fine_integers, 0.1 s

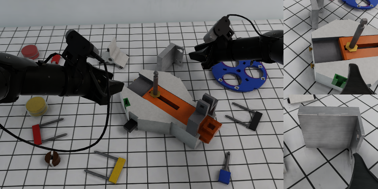R 595 -106 69, 50 71 -50, 82 -58 0, 29. L 395 115 168, 46 -69 -55, -78 -62 12, 35. Camera 17 48 581, 64 1 -77, -1 -100 -2
59528,-10641,6933,-21149,-10910,-12186,2884,39464,11493,16820,21922,-9763,10883,3526

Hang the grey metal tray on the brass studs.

59750,-9927,6217,-21039,-11064,-12116,2724,38601,11178,16513,21698,-9609,10567,3597
